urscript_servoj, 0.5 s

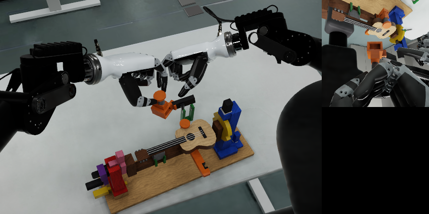R joints 84 -16 3 39 -48 45 25, 439 28 256, -64 76 -11, 77 62 -15, 49, tips -47 116 181, -49 185 196, -52 124 145, -72 130 134, -91 136 124. L joints -99 38 13 -72 57 -23 -31, 409 63 284, -56 -60 -58, 67 -73 11, 25, tips 52 112 185, 55 174 196, 55 125 144, 76 130 135, 96 133 126. Camera -14 172 858, 56 -15 -82, -26 -97 0
servoj([1.4598, -0.2877, 0.0448, 0.6743, -0.8369, 0.7792, 0.4421]) # right
rq_move(118) # right
set_thumb([-0.047, 0.116, 0.181]) # right
set_index([-0.049, 0.185, 0.196]) # right
set_middle([-0.052, 0.124, 0.145]) # right
set_ring([-0.072, 0.130, 0.134]) # right
set_little([-0.091, 0.136, 0.124]) # right
servoj([-1.7316, 0.6611, 0.2225, -1.2630, 0.9985, -0.3961, -0.5439]) # left
rq_move(187) # left
set_thumb([0.052, 0.112, 0.185]) # left
set_index([0.055, 0.174, 0.196]) # left
set_middle([0.055, 0.125, 0.144]) # left
set_ring([0.076, 0.130, 0.135]) # left
set_little([0.096, 0.133, 0.126]) # left

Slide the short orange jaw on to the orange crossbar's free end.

servoj([1.4681, -0.2321, 0.0339, 0.6000, -0.8637, 0.8135, 0.4934]) # right
rq_move(102) # right
set_thumb([-0.047, 0.117, 0.180]) # right
set_index([-0.049, 0.184, 0.196]) # right
servoj([-1.6930, 0.6684, 0.1527, -1.2654, 1.0338, -0.4241, -0.5229]) # left
rq_move(255) # left
